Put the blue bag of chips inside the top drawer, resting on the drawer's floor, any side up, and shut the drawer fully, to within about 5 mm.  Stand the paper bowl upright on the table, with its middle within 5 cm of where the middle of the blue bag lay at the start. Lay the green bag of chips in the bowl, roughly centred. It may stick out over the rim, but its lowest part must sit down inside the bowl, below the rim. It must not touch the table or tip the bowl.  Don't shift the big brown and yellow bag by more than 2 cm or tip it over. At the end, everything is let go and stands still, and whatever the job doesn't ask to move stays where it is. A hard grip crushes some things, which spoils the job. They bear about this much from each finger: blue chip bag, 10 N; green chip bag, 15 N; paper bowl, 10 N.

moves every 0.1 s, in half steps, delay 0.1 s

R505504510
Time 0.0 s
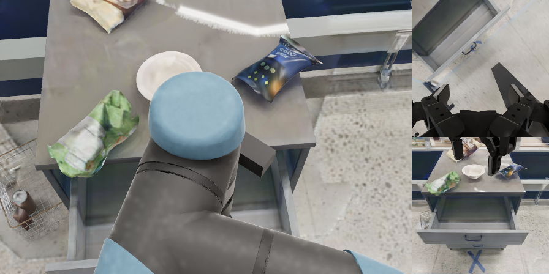C560 R498656300499600502581502441085

R508510519502500502500
R520522546505502506500
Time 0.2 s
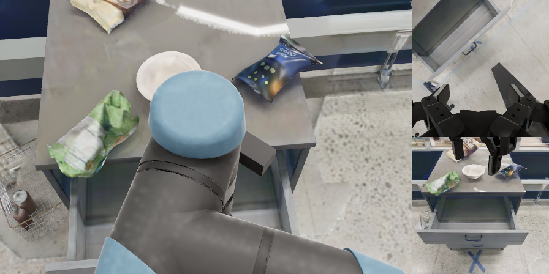C560 R499656301499600502581502441085

R531532565509504511500
R544548592511506515500
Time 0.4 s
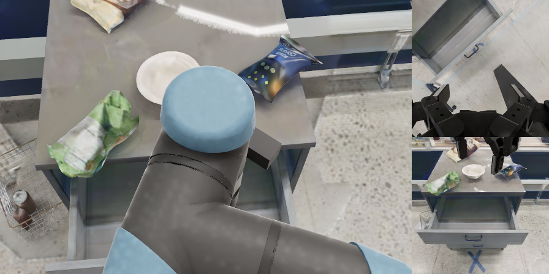C560 R501658306497600505580505440085

R550556603513506517500
R553560613515506517500
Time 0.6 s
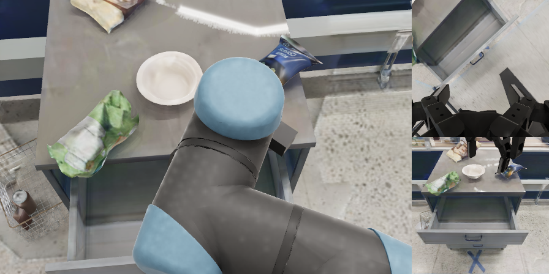C560 R505661315493599509579511439085

R553560613515506517500
R553560613513506517500
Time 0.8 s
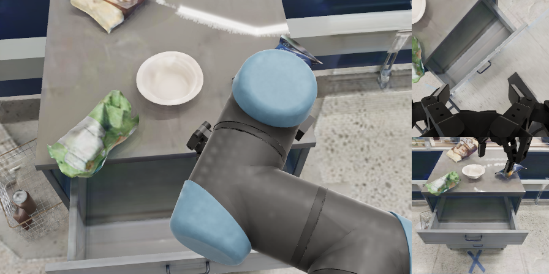C560 R510667325488598514577519439085

R553560613513506517500
R553558613515506517500
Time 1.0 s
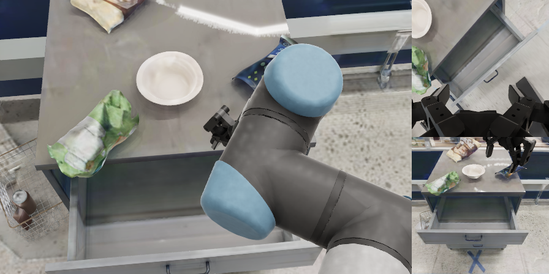C560 R514672336483597519574525438085

R555558613515506517500
R555556615515506517500
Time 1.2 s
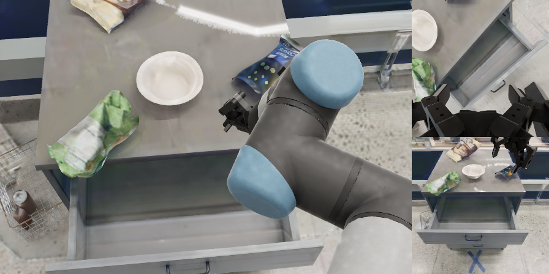C560 R519677346478595524572532438085

R555558615515506517500
R555558615515506517500
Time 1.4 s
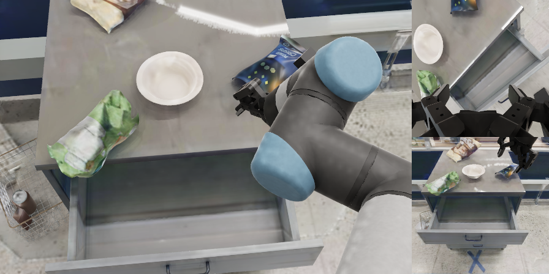C560 R524682357473592529569539439085

R555558613514506519500
R555556615514506519500
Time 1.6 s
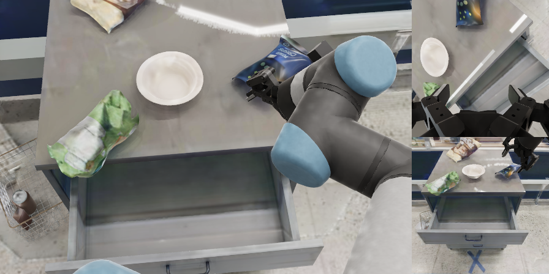C560 R529687368469589534565546439085

R555558613515506517500
R555558613515506517500
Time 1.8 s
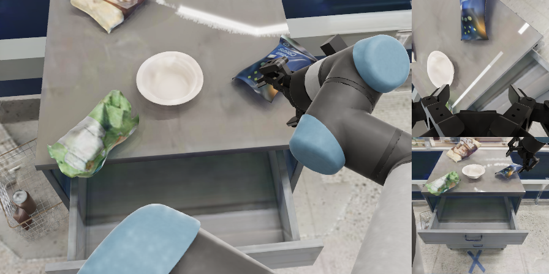C560 R534692378464585539561552441085

R555558613513506517500
R555558615512506519500
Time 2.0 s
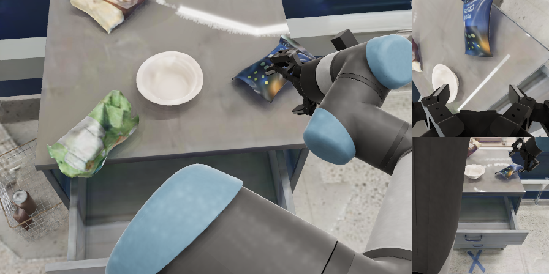C560 R539697389461581543557558442085

R555558613513506517500
R550554599513506515500
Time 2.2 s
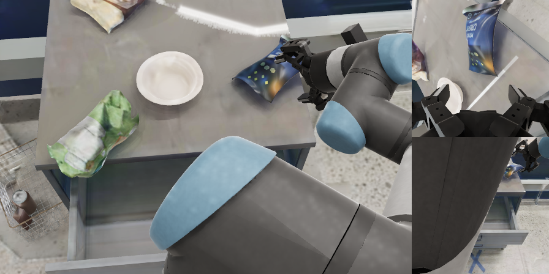C560 R544702400457577547553564444085

R543546586511506513500
R529534557507504511500
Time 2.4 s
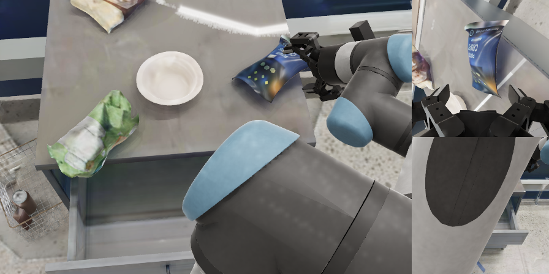C560 R548706409455573551549568446085

R519524538505502508500
R509512515
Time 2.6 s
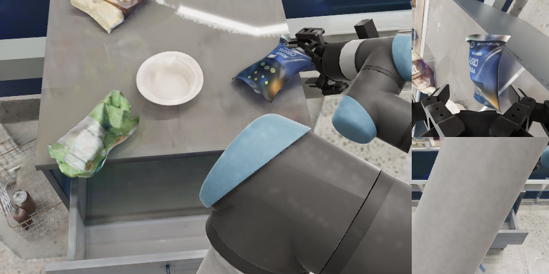C560 R551708414453570554546571447085

R505508506
R502506498
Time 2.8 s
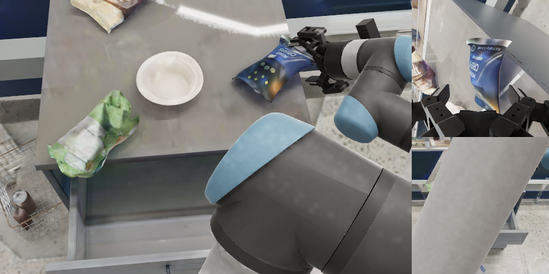C560 R551709416452569554546572448085

R502506498
R500506498
R500504498
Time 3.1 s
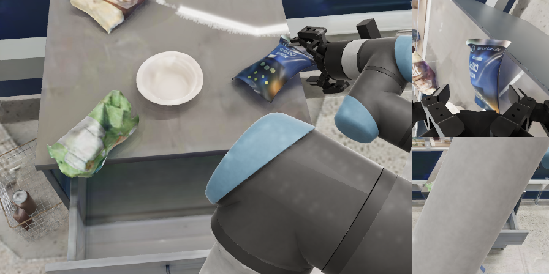C560 R552709416452569554546572448085

R500504498
hold
hold
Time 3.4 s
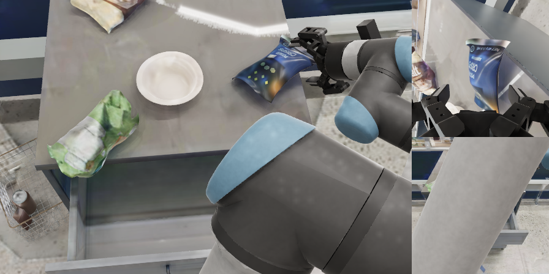C560 R552710416452569554545572448085

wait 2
R494508503
R489516507
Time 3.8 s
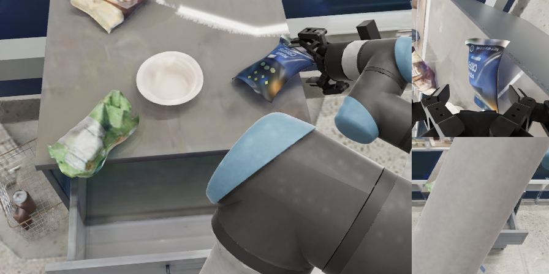C560 R552710416452569554545572448085

R479532516498502498500
R470542522
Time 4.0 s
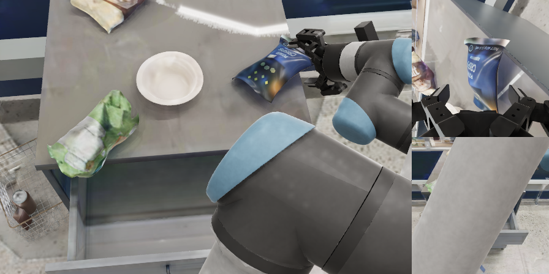C560 R551712416452569554545572447085

R468544527
R470540528
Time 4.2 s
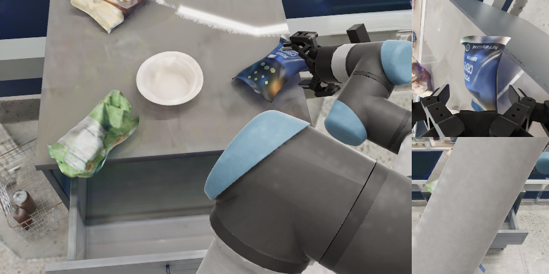C560 R548716418453570554545571447085

R473536530
R473534532
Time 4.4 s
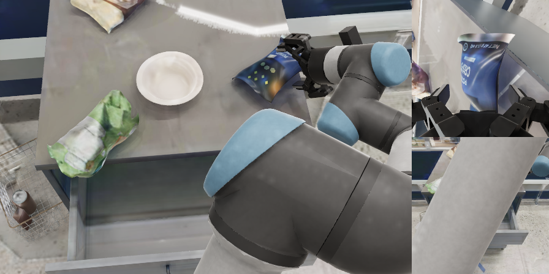C560 R546720420453570554545571446085

R478526526
R482520521
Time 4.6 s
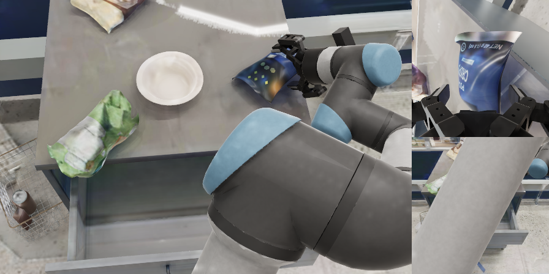C560 R543723423453570554545571446085

R491510511502500500470
R495502508502500500470
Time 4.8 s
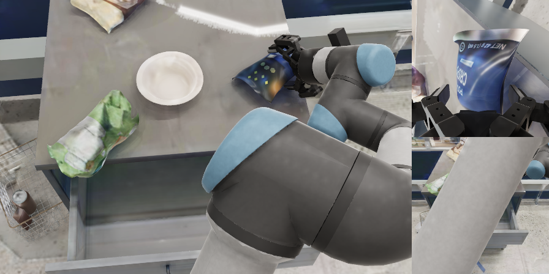C560 R542725424453570554545571446085

R498496504502500500471
R498498504500500500486
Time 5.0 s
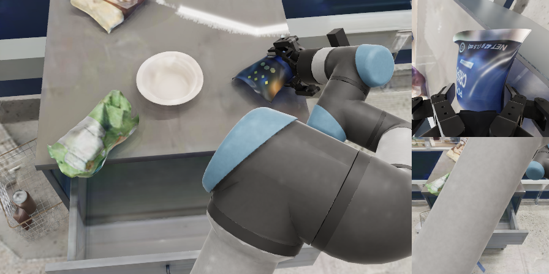C560 R542725425453570554545572447062

R498498504
hold
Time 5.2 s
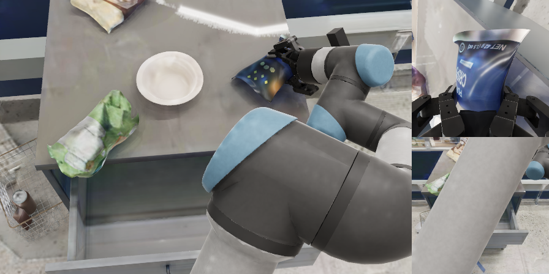C560 R542725425453570555545572447055

hold
hold
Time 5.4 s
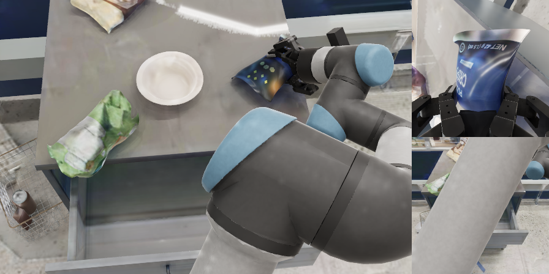C560 R542725425453570554545572447055

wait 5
R500490500
R500480500
R499454492
R497436486
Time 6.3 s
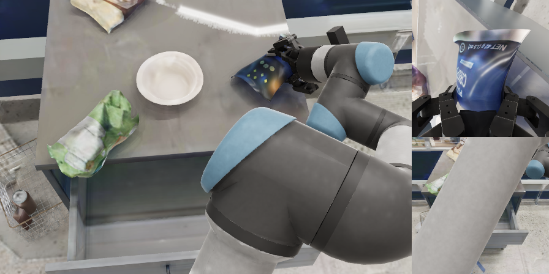C560 R542723425453570554545572447055

R496424472
R495428461
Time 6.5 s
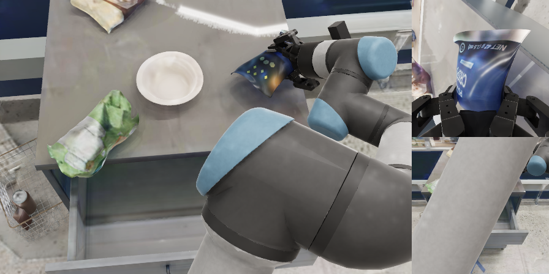C560 R541718423453570554545572447055

R497444464
R498460474
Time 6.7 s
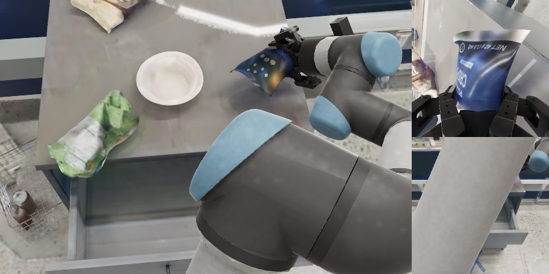C560 R540712420453570554545572447055

R501480488
R502488494
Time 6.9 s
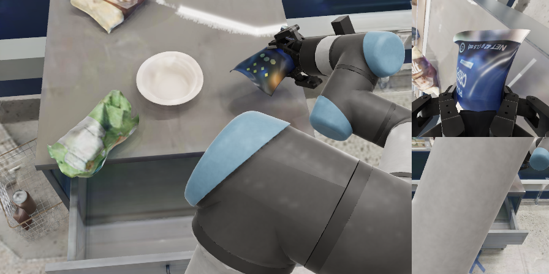C560 R540710418453570554545572447055

R504492498
R504492498
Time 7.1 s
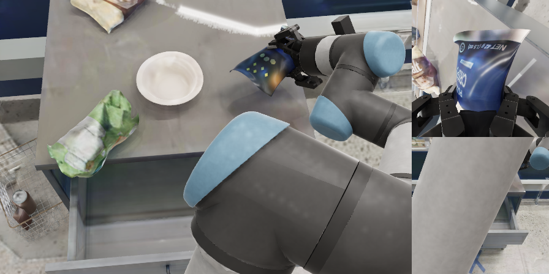C560 R540709418453570554545572447055

R504492498
R504492498
R502494498
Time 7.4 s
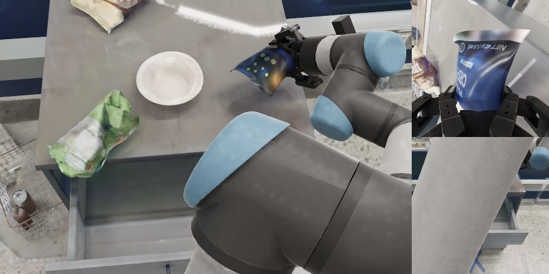C560 R540709418453570554545572447055

hold
hold
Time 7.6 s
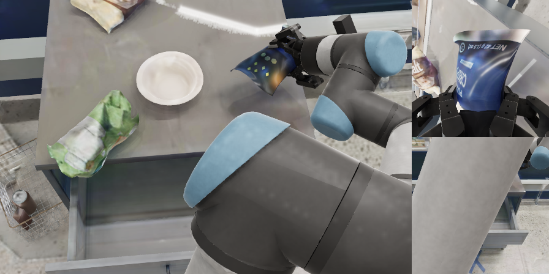C560 R540708418453570554545572447055

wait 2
R495500490498502498500
R492500479496506498500
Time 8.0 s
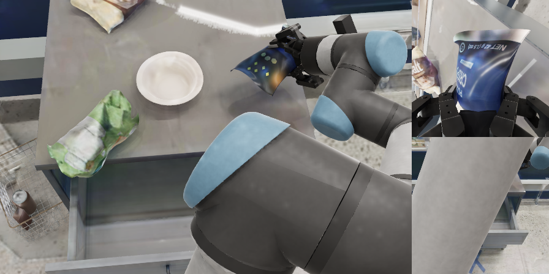C560 R540708418453570554545572447055

R480500448489516493500
R470498425485522491500
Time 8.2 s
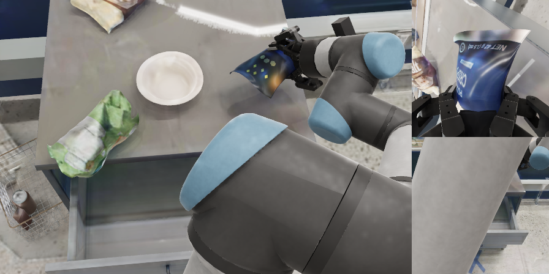C560 R540708415455571554544570444055

R457496394479530486500
R450496381477532486500
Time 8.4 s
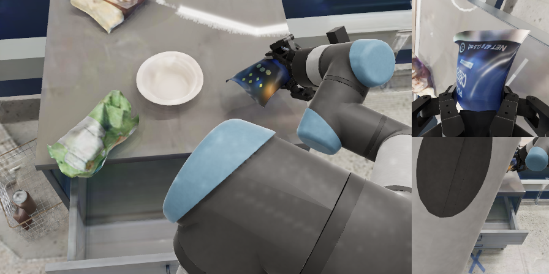C560 R537708407462576553542565437055

R447500371477536486500
R447502373481534488500
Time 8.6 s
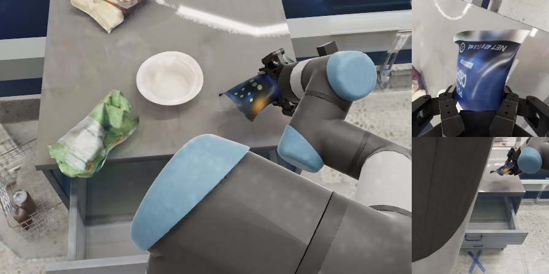C560 R532708396471581551537558428055

R447506373485532491500
R447510373489530493500
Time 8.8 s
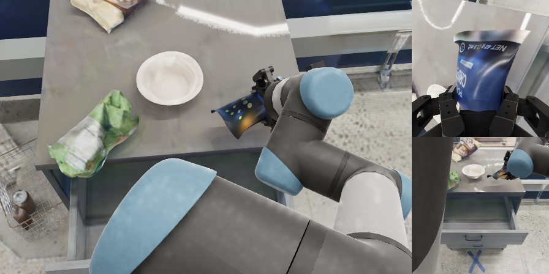C560 R528709384480585549531553421055

R447516373492528497500
R447522373496528498500
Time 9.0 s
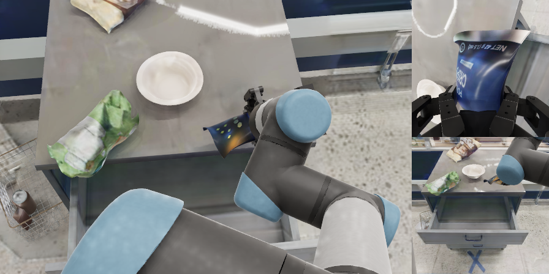C560 R523710372486587547524549416055

R453544388498524500500
R460564400500520498500
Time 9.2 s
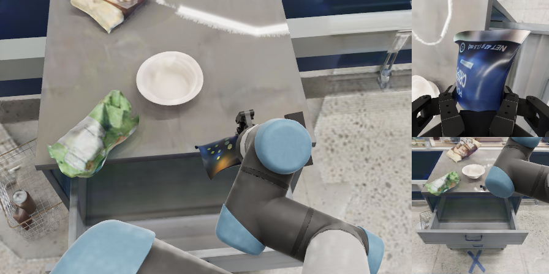C560 R518712360490588547517548414055

R477596434504514500500
R486620453506510501500
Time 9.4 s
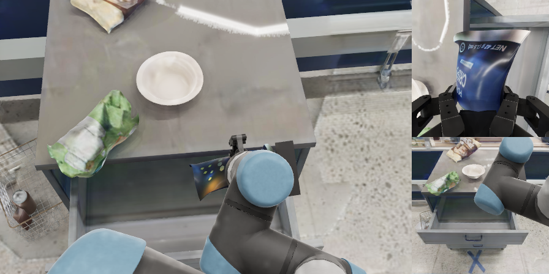C560 R515718352494588548512548413055

R496638482506508502500
R497640494506506501500
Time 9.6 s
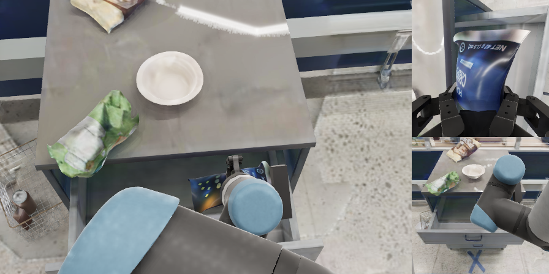C560 R514729348495586550510550414055

R496632518
R495622534
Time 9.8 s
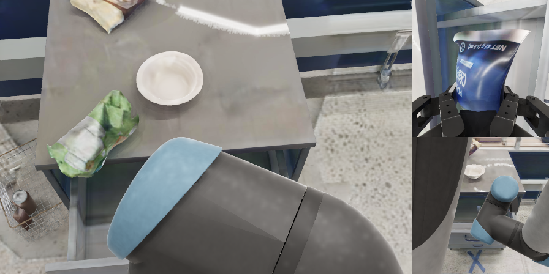C560 R514742348496585552508552415055

R494612552
R493608558
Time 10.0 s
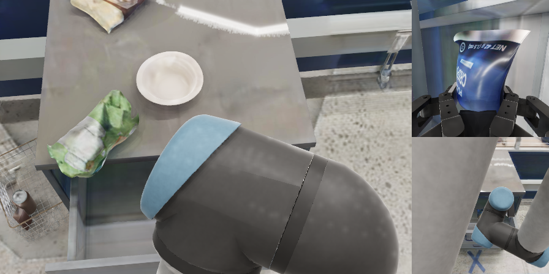C560 R514752352496585552508552415055

R493596556
R494584550
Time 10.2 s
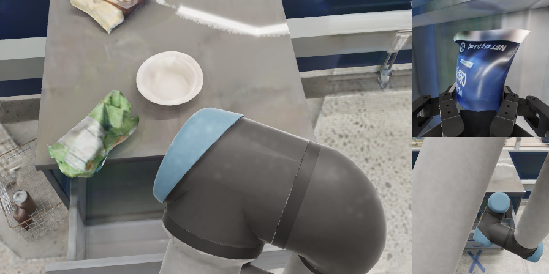C560 R514762357496585552508552415055

R493564536
R494554528
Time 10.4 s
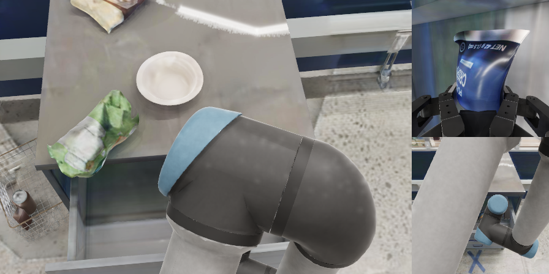C560 R513768362496585552508552415055

R494540520
R496536518
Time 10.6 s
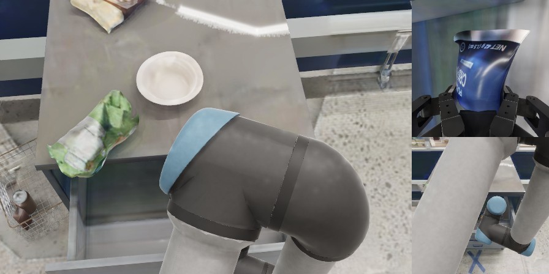C560 R513772364496585552508552415055

R497522510500500502525
R498512504500500502525
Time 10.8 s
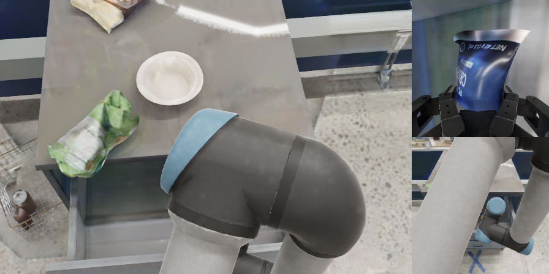C560 R513775365496585552508552415055

R496506500500500500525
R498506498500500500512
